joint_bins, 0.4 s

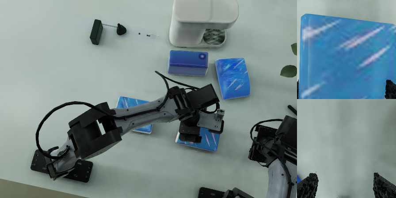R joints -16 68 37 -45 -6 75, 218 -325 68, 26 4 -96, -96 3 -26, 63. L joints -55 122 91 -42 23 30, 215 -136 57, -17 -43 -89, -98 2 18, 86. Camera 57 -2 1072, 21 5 -98, 22 -98 0

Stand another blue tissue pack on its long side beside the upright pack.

128 128 128 128 128 128 169 112 105 100 153 97 122 220
